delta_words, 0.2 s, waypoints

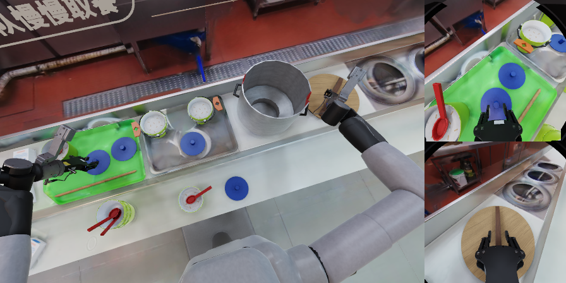R 554 777 507, 46 59 67, 82 0 -57, 40. L -497 796 201, 19 91 38, 89 0 -45, 40. Camera 845, 0 94 34, 100 0 0

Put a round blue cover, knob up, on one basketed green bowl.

R right 0 tipaway 0 open 1 L right 1 down 9 away 3 tipaway 0 open 1
